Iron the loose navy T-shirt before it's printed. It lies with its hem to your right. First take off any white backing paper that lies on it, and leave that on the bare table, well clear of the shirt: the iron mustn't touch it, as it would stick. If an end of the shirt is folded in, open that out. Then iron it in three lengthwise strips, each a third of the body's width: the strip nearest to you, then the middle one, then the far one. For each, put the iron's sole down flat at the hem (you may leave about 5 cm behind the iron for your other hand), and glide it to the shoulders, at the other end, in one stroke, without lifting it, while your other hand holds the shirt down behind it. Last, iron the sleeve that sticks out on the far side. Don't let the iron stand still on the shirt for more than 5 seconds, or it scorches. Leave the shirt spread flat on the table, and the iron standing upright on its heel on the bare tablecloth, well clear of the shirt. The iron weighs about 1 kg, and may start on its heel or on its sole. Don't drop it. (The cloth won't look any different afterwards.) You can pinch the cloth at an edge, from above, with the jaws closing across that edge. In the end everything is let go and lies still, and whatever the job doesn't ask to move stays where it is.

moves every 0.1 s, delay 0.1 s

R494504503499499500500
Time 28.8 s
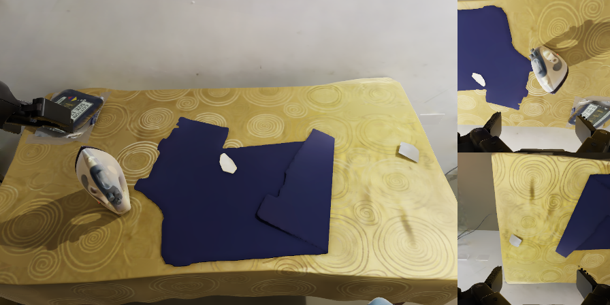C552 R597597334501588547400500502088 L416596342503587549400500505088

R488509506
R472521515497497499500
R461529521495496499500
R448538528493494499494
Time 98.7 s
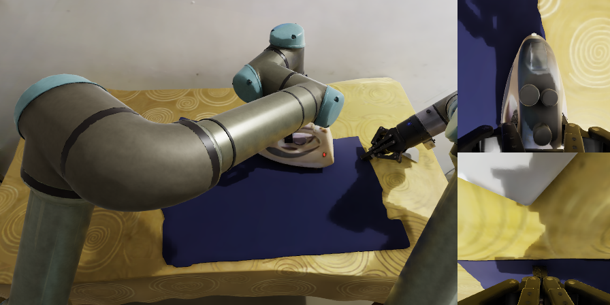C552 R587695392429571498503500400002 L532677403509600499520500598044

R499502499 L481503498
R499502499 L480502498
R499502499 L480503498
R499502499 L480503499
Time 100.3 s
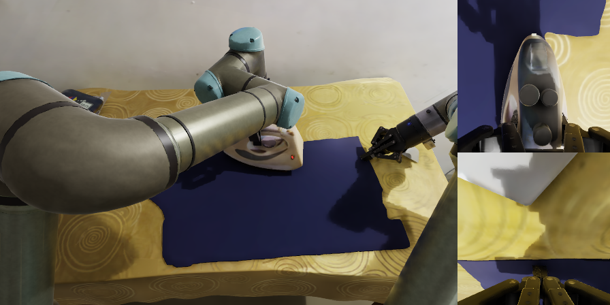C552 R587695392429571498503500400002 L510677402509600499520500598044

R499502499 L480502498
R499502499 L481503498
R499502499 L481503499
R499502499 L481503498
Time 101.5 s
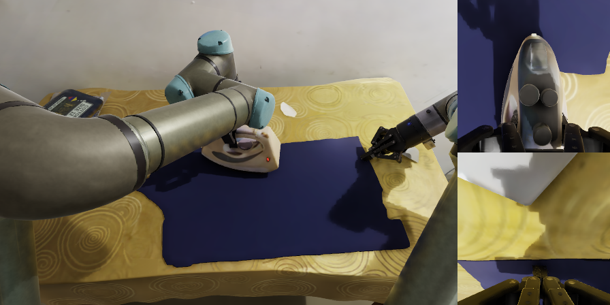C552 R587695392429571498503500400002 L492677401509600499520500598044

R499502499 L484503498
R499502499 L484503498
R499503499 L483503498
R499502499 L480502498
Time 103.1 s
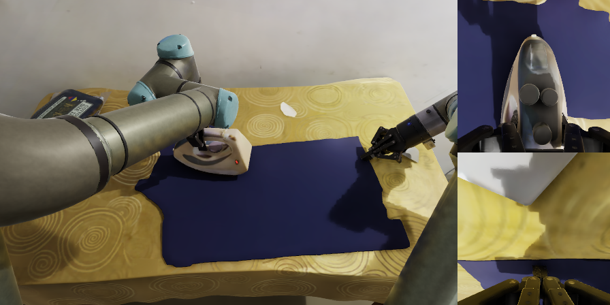C552 R587695392429571498503500400002 L470678400509600499520500598044

R499502499 L484502498
R499502499 L484502498
R499502499 L483502498
R499502499 L481502498
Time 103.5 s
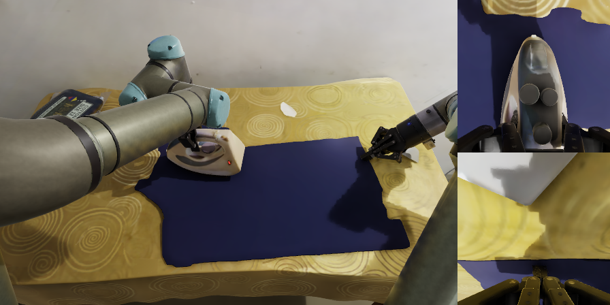C552 R587695392429571498503500400002 L464678400508600498520500598044

R499502499 L481502498
R499502499 L482502498
R499503499 L481502498
R499503499 L482501498
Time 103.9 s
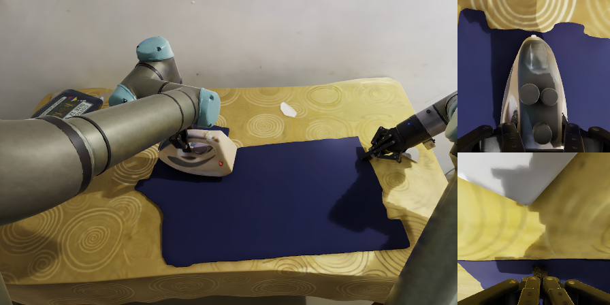C552 R587695392429571498503500400002 L458678399508600498520500598044

R499502499 L484501499
R499502499 L485502498
R499502499 L484502498
R499502499 L482502498
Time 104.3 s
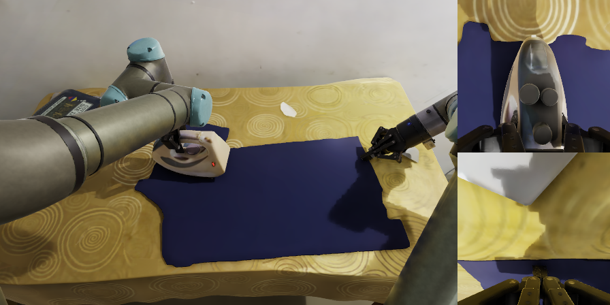C552 R587695392429571498503500400002 L453678399508600498520500598044

R499502499 L481502498
R499502499 L482501498
R499502499 L482501498
R499502499 L484501498
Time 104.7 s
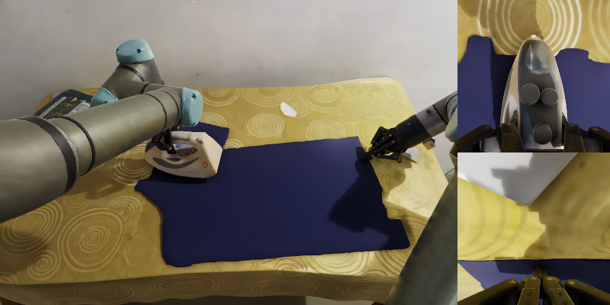C552 R587695392429571498503500400002 L447678399508600499520500598044

R499502499 L485502498
R499502499 L490502498
R499502499 L494483499
R499502499 L498464499
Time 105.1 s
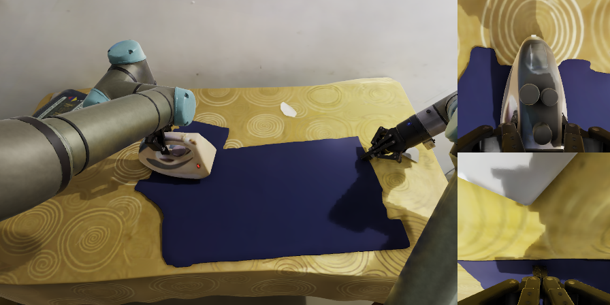C552 R587695392429571498503500400002 L443678398508600498520500598044

R499502499 L499466500
R499502499 L500485500
R499502499
R499502499 L500502500
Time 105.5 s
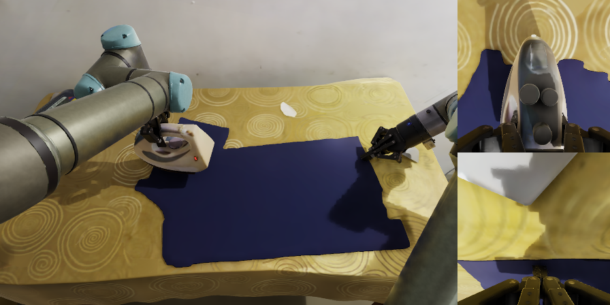C552 R587695392429571498503500400002 L443669398508600498520500598044

R499502499 L500500500
R499502499
R499502499
R499502499
R499502499
R499502499
R499502499
R499502499
R499502499
R499502499
R499502499
R499502499
R499497499 L501500500
R498492499 L502500501500501500490
R486484497 L504500501500503500490
R474479496 L505500502500504500490
R450482491 L507500502500506500490
R436489488 L509499503500507500490
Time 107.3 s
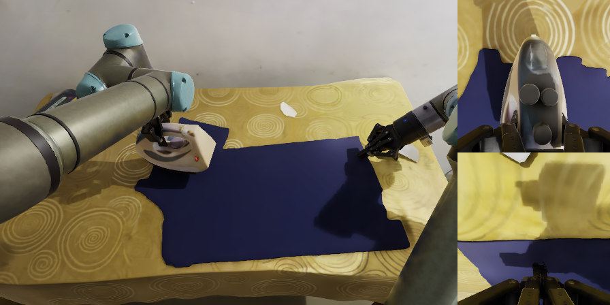C552 R581690391429571497503499400002 L444669399508600498524500597044

R423494485 L511499503500509500490
R422496485 L512499504500509500490
R419497484 L513500504500510500490
R419498484 L514501505500511500490
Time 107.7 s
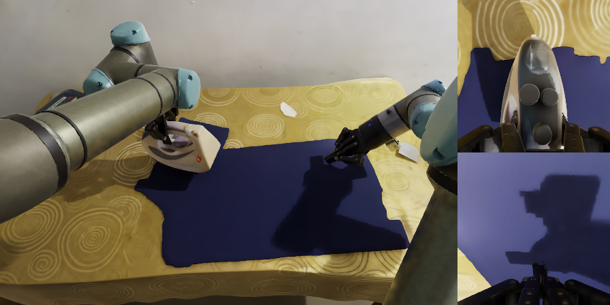C552 R555687386429571497503499400002 L448668400508600497534500594044

R419497484 L513503504500510500490
R420497485 L511504504500509500490
R422498485 L509505503500507500490
R425500485 L508506503500506500490
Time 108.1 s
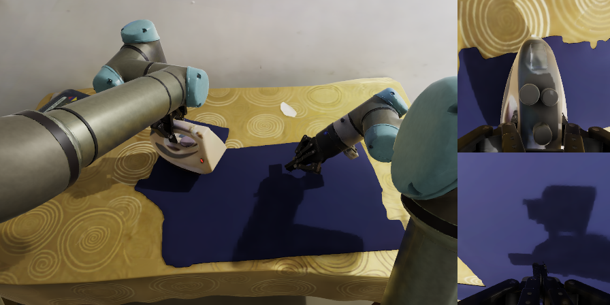C552 R525686380429571497503499400002 L452669402508600496545500589044

R441506488 L506507502500504500490
R456511491 L504508502500503500490
R478516495 L502508501
R489517497 L501508500
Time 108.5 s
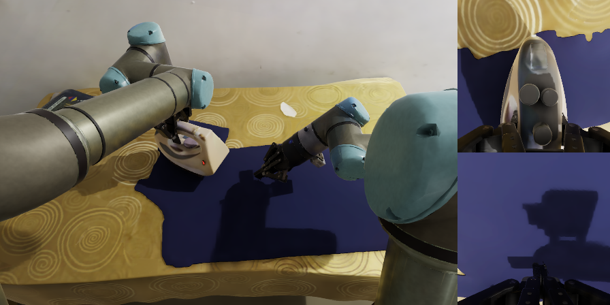C552 R506689376429571497503499400002 L454672402507600496550500587044

R498514499 L500507500
R498511499 L500506500
R499507499 L500504500
R499506499 L500504499
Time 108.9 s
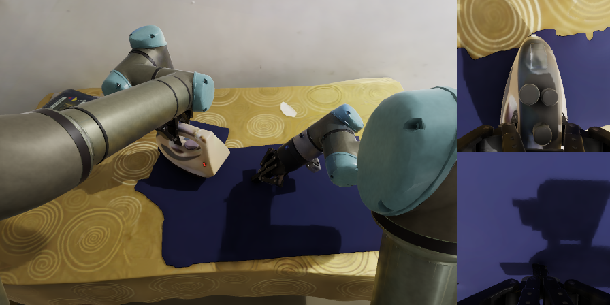C552 R504693376429571497503499400002 L455674403507600496550500586044

R499504499 L500503499
R499504499 L500503499
R500503499
R500503499
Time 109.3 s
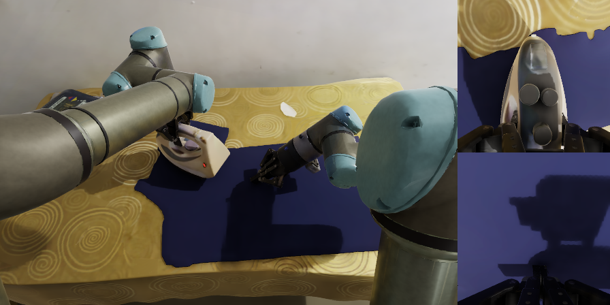C552 R504694376429571498503500400002 L455674403507600496550500586044

R500503498
R500503498
R500503498
R500503498
R500503498
R500503498
R500503498 L500502500
R500503498 L500504500
R500503498 L500505500
R500503498 L500505500
R500503498 L500504500
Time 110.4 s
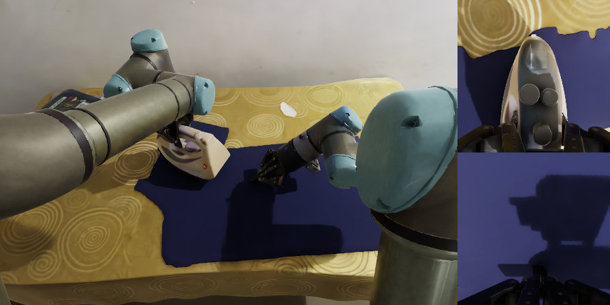C552 R504694376429570498503500400002 L455676402507600496550500586044

R500503498 L500503500
R500503498 L501502506
R500503498 L503502512
R500503498 L505501517
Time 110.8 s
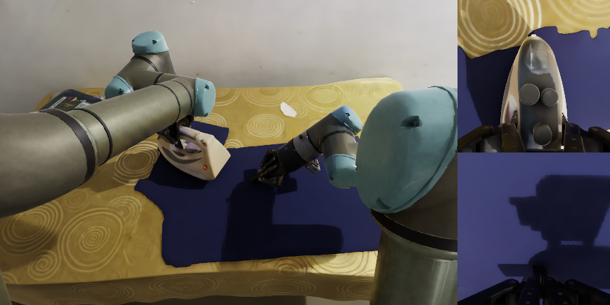C552 R504694376429570498503500400002 L455677403507600496550500586044

R500503498 L505501516
R500503498 L504502516
R500503498 L504502515
R500503498 L504502515
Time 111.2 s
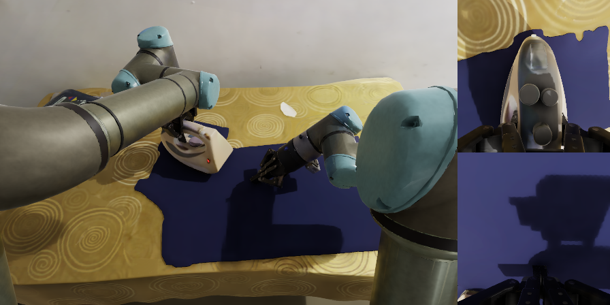C552 R504694376429570498503500400002 L457677409507600496550500586044

R500503498 L504501513
R500503498 L504501514
R500503498 L504501514
R500503498 L504501516
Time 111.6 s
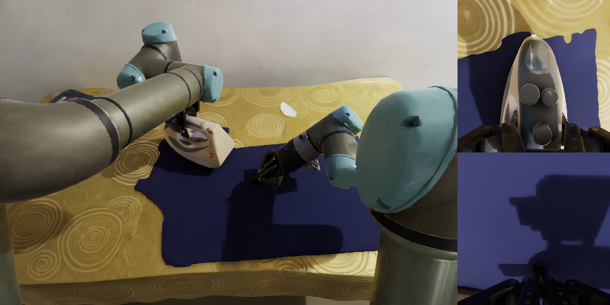C552 R504694376429570498503500400002 L459678414507600496550500586044

R500503498 L504501516
R500503498 L504501516
R500503498 L504501516
R500503498 L504501515
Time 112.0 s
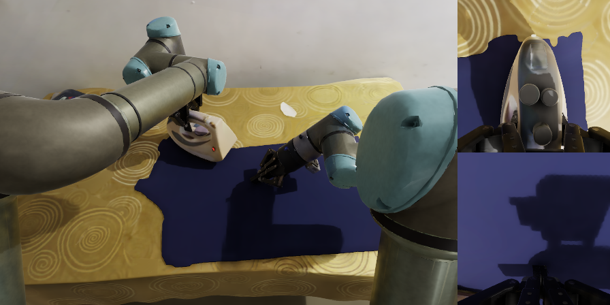C552 R504694376429570498503500400002 L460678420507600496550500586044

R500503498 L504501514
R500503498 L504501514
R500503498 L504500515
R500503498 L504500515
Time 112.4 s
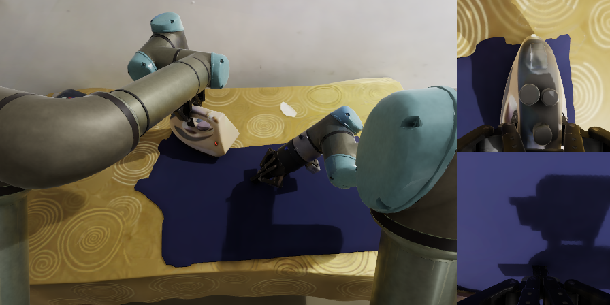C552 R504694376429570498503500400002 L462678426507600496550500586044

R500503498 L504500515
R500503498 L504501516
R500503498 L504502516
R500503498 L504502514
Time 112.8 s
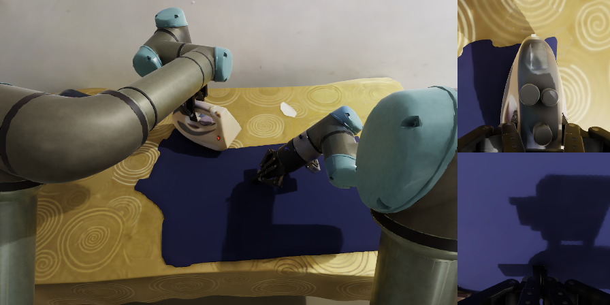C552 R504694376429570498503500400002 L464678431507600496550500586044

R500503498 L503502512
R500503498 L502502509
R500503498 L500482505
R500503498 L499463501
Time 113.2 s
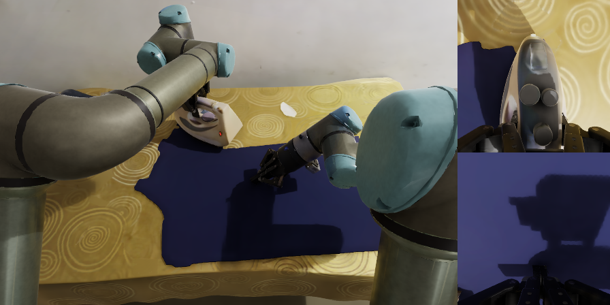C552 R504694376429570498503500400002 L465678435507600496550500586044

R500503498 L499466500
R500503498 L500482501
R500503498
R500503498 L500499500
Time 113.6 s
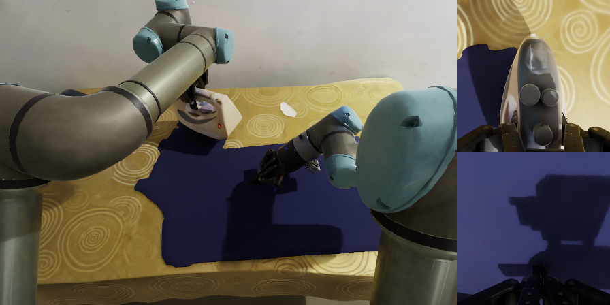C552 R504694376429570498503500400002 L465670435507600495550500586044

R500503498 L500500500
R500503498
R500503498
R500503498
R500503498
R500503498
R500503498
R500503498
R500503498
R500503498
R500503498
R500503498
R500503498
R500497498 L494497497500498500490
R500491498 L488494494500495500490
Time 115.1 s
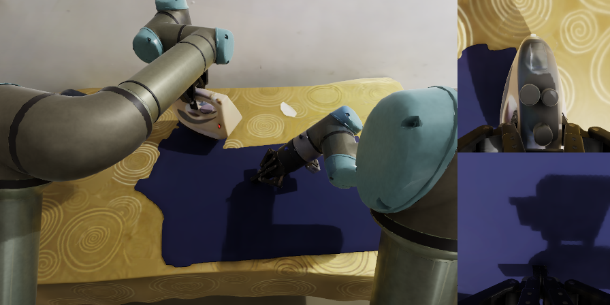C552 R504694376429570498503500400002 L465670435507600496550500586044

R503476497 L472487487500488500490
R506463498 L461482483500484501490
R520456493501499500518 L448479476500479504490
R531456488501499500518 L443480473500477508490
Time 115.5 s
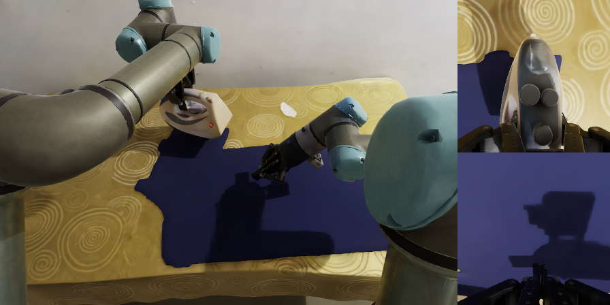C552 R506685375429571497503499400002 L455665430507600496537501593044

R545459481501500500538 L437485469499474514490
R549461478500500500525 L435488468498474518490
R553463477500500500540 L434491467498474521490
R553463477500500500530 L433491466498474521490
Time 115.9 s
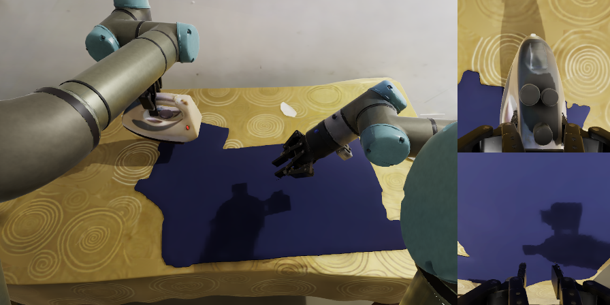C552 R521670368429570497504499400037 L432659419490599495506506600044

R550465479500500500540 L434491466498474522490
R547467480500500500531 L433491466498474522490
R534476486501500499524 L434491467498476522490
R524483490501500499511 L434492466497478522490
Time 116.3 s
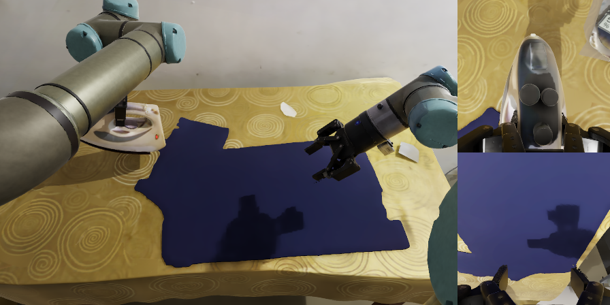C552 R539657361429570497504499400079 L408656406466593485472505596044

R510493496500500500506 L436493467494485523490
R505497498 L436494467492490525490
L437496468489496526490
L437498468487498526490
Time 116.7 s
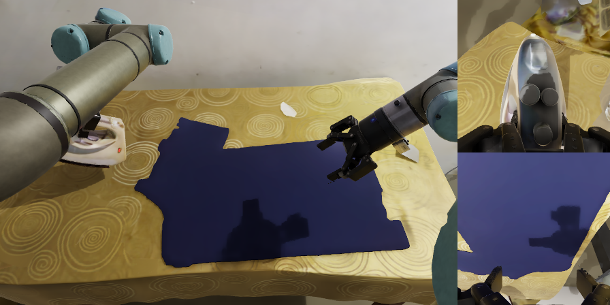C552 R543654359429571497504499400088 L385652394444578471454500589044

L438499469486500525490
L438499469486500525490
L438498469486500526490
L438497469486500526490
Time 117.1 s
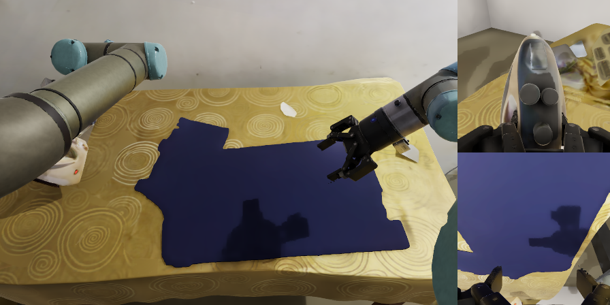C552 R543654359429571497504499400088 L363651383424551460453500588044

L440498470487500525490
L441499471487500524490
L447504474489500520490
L452507477491500516490
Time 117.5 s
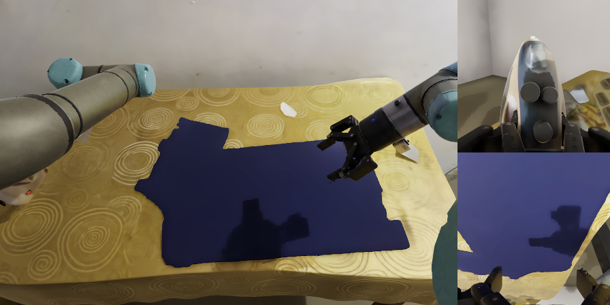C552 R543654359429570497504499400088 L341650372413518454453500588044

L465512482494500511490
L472515486495500508490
L490516496497500505490
L501516501498500503490
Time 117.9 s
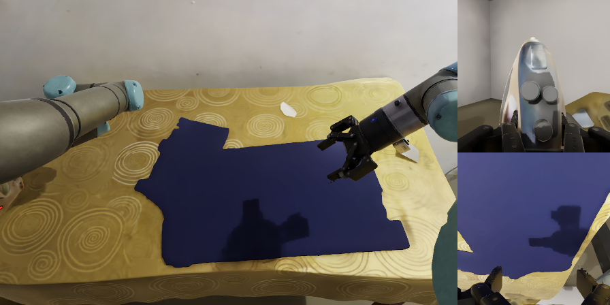C552 R543655359429570497504499400088 L329654366412502453453500589044

L517515509
L522514511
L527512514
L527510514
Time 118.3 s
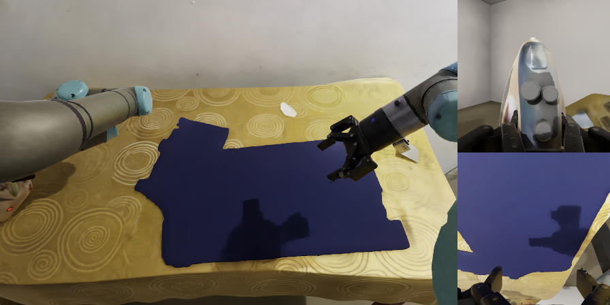C552 R543655359429570497504499400088 L333658368411500454454500589044

L527510514
L526510514
L524512512
L523513512
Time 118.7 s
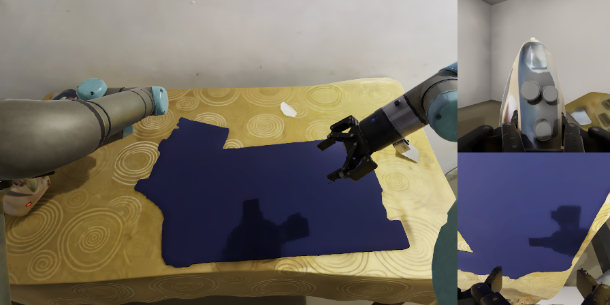C552 R543655359429570497504499400088 L344661374411500454454499589044

L520514510
L519514510
L516515508
L514515507
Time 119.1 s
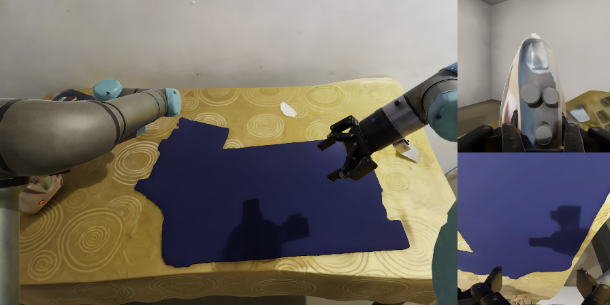C552 R543655359429570497504499400088 L351665377411500454454500589044

L511514506
L510513505
L507510503
L505507502
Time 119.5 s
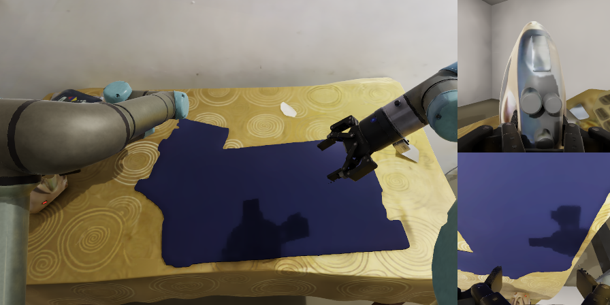C552 R543655359429570497504499400088 L355669380411500454454500589044

L502504500
L501504500
L500503500
L500503500
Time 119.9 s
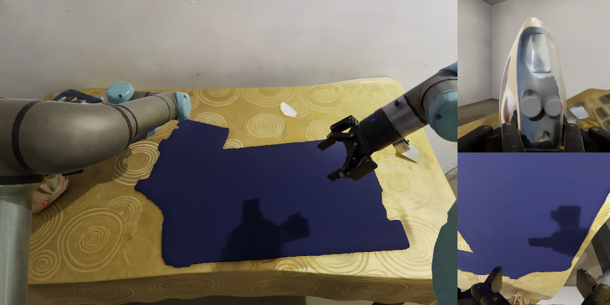C552 R543655359429570497504499400088 L356670380411500454454500589044

L500503499
L500502499
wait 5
L500500500500499500531
L500500500500499500531
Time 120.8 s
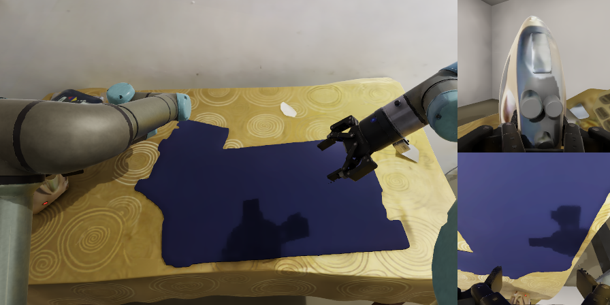C552 R543655359429570497504499400088 L356671380411500453453500589044

L500500500500500500531
L500500500500501500524
L500500501500500500510
hold
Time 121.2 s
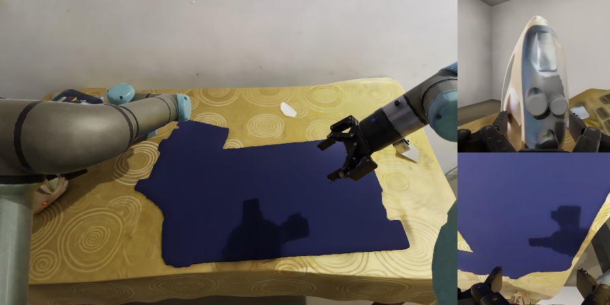C552 R543655359429570497504499400088 L356671380412499453453500588075

hold
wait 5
L504500502
L508500504
L518499509
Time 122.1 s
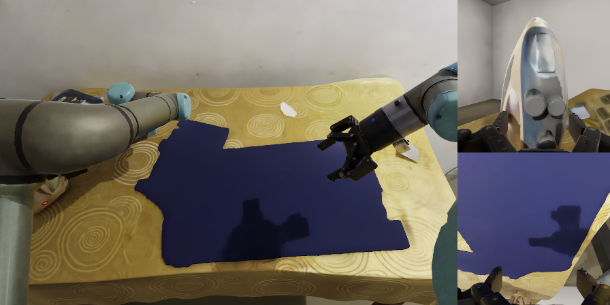C552 R543655359429570497504499400088 L357671380412500453453500588075

L526499513
L533496517
L535494518
L533479517
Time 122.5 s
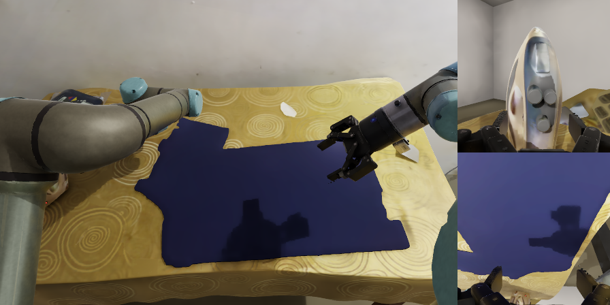C552 R543655359429570497504499400088 L366670385412500453453500588075

L531466516
L526453513
L523448512
L516458508
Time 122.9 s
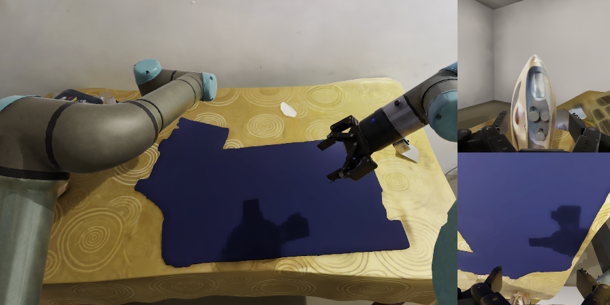C552 R543655359429570497504499400088 L376658391412499453453500588075

L512470506
L506486502
L503492501
L500498500
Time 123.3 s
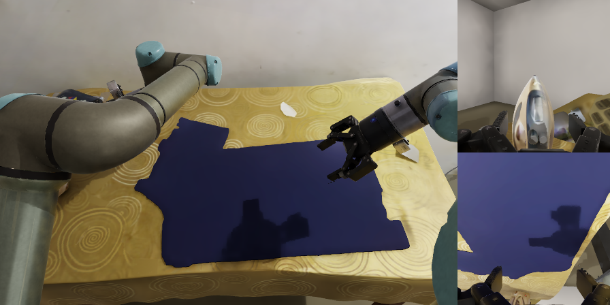C552 R543655359429570497504499400088 L380649393412499453453500588075

hold
hold
hold
hold
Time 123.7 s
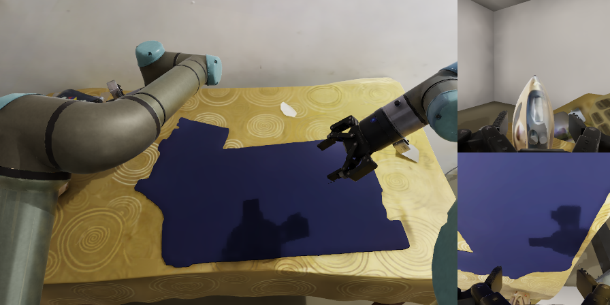C552 R543655359429570497504499400088 L380649393412499453453500588075

hold
hold
hold
hold
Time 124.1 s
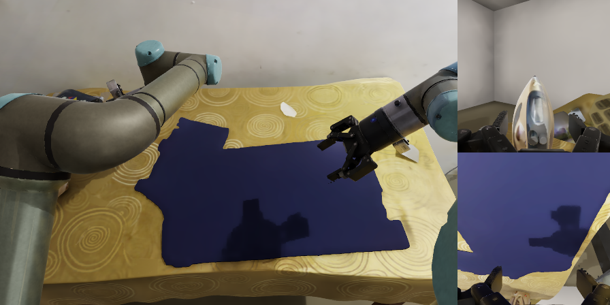C552 R543655359429570497504499400088 L380649393412499453453500588075

hold
hold
hold
hold
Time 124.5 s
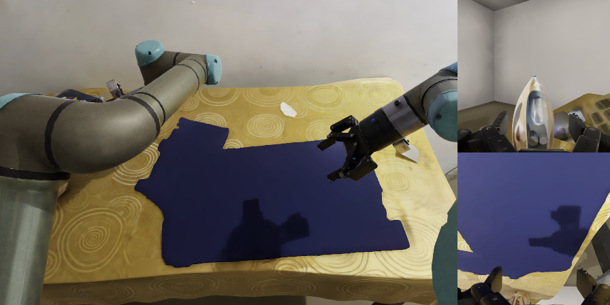C552 R543655359429570497504499400088 L380649393412499453453500588075

done
